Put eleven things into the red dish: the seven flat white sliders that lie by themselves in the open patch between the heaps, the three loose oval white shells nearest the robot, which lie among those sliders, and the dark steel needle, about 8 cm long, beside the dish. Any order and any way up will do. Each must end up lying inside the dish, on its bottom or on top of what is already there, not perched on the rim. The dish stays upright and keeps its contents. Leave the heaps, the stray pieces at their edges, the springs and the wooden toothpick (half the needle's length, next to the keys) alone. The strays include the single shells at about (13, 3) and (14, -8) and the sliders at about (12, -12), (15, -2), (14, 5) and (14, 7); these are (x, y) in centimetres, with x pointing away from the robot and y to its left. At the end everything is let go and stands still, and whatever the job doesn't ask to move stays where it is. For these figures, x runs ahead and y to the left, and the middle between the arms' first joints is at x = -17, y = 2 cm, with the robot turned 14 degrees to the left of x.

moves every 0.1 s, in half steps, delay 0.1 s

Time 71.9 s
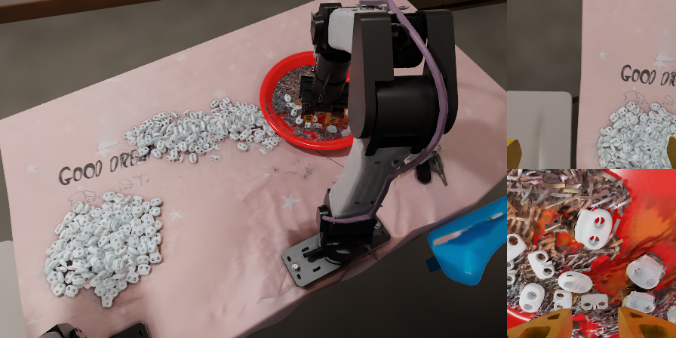C562 R533671371499600499599501488027 L392604313479587544589500545094

R460478481497498501500
R419458465497496501500
R385444454500496500500
R359442447502498501505
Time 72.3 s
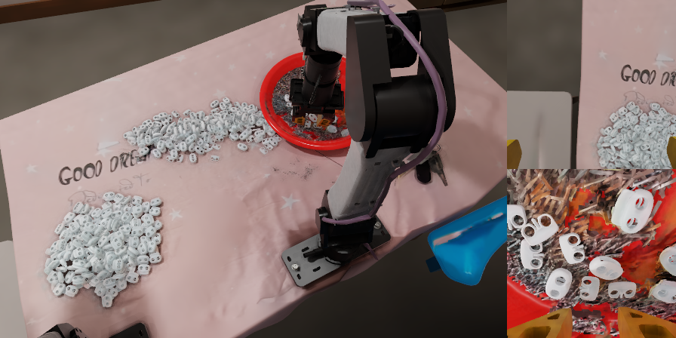C562 R525670368499600498600500493027 L392604313479587544589500545094

R348450443502502501505
R345470439499504502500
R344484437497508501500
R363502445496510498500
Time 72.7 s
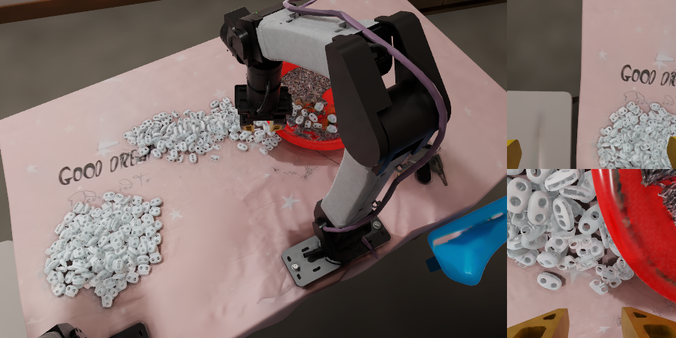C562 R499664360499600500600501504031 L392604313479587544589500545094

R381518453496510498500
R416526468498510499500
R436530481501510503500
R461532494503510503500
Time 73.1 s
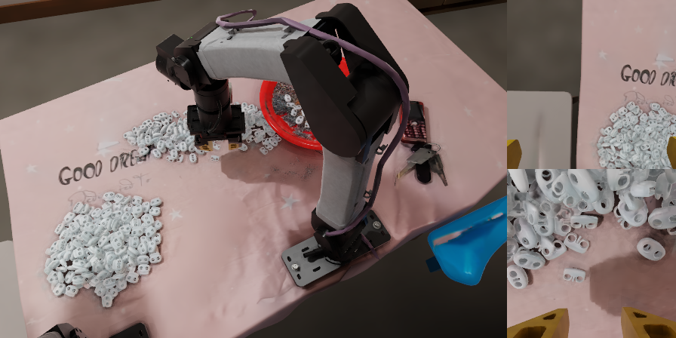C562 R481668351501600497600499506031 L392604313479587544589500545094

R477532499503508503500
R489532500501506503500
R498534495
R498526495
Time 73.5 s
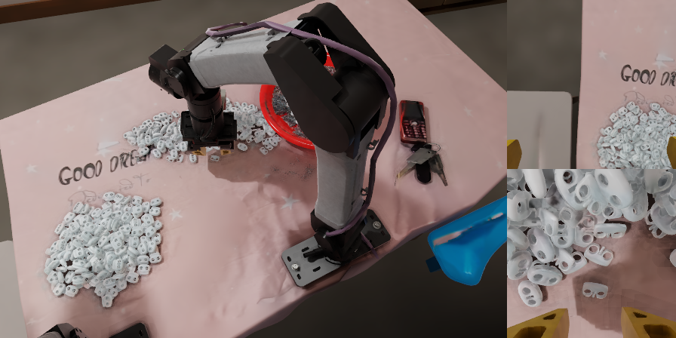C562 R478672352500600498600500504031 L392604313479587544589500545094

R498516495
R497506497
R498504495
R501506494
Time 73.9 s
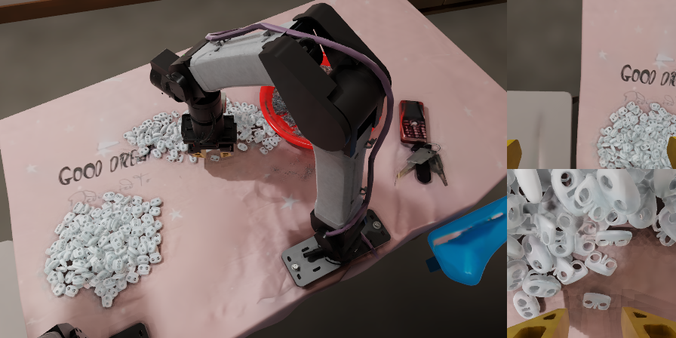C562 R478674352500600499600501504031 L392604313479587544589500545094

R501504494
R501504492
R501504494
R502504494
